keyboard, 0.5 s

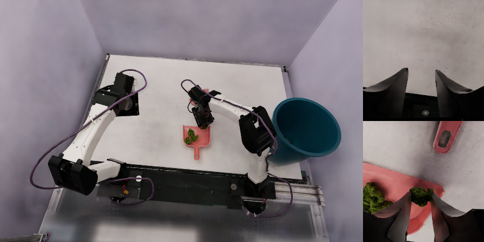R 123 914 447, -2 98 17, 94 -5 34, 25. L -216 758 434, -3 86 51, 100 -1 8, 39. Camera 947, 1 89 46, 100 -1 0

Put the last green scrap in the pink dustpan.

R> a5 f9 s11 x2 L> a44 r14 w4 i3
